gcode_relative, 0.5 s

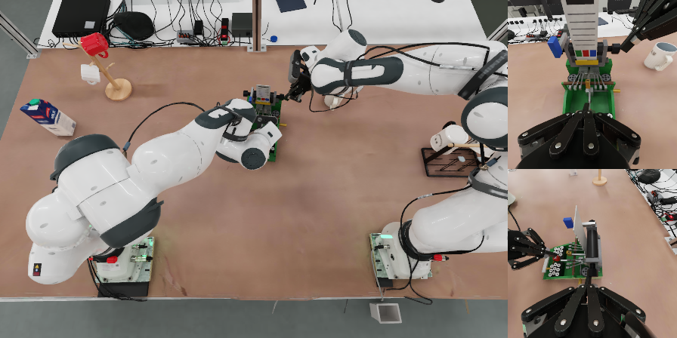R 551 -110 172, 5 48 -87, 99 -13 -1, 1. L 431 -1 110, 67 -9 -74, -13 -99 0, 0. Camera -88 20 1054, 35 1 -94, 0 -100 -1

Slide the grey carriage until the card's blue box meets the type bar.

T1 G91 G1 X0.3 Y0.3 Z-0.2 A0.0 B0.0 C0.0 S0.3
T2 G91 G1 X0.1 Y0.0 Z-0.3 A0.0 B0.0 C0.0 S0.4
